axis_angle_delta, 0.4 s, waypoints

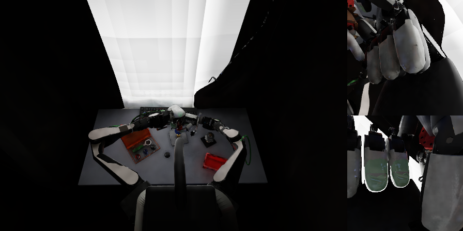R 416 -6 126, -67 72 19, -74 -68 -1, 21, tips 38 93 75, 40 49 82, 18 74 8, 34 71 -5, 48 69 -18. L 413 -3 186, -31 -44 -84, 81 -59 2, 30, tips 29 -97 89, 32 -44 96, 16 -73 20, 28 -76 2, 48 -71 -4. Camera -169 15 1170, 55 1 -83, 2 -100 0

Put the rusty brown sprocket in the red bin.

right position: 0.1 0.0 0.2; rotation: 0.98 -0.07 0.18 0.9; gripper: 0.7; thumb: 0.1 0.0 0.0; index: 0.0 0.0 0.0
left position: 0.0 -0.1 3.1; rotation: -0.93 0.03 0.37 0.2; gripper: 1.8; thumb: 0.0 0.0 0.0
